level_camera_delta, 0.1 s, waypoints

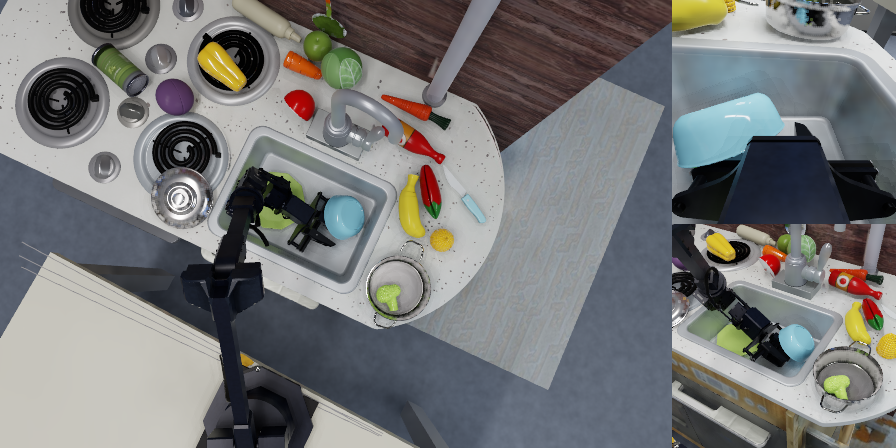R -7 880 73, 77 39 -51, -51 -11 -85, 16. Camera 905, 0 99 10, 100 0 0

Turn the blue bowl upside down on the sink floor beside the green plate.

R480500510508500513501
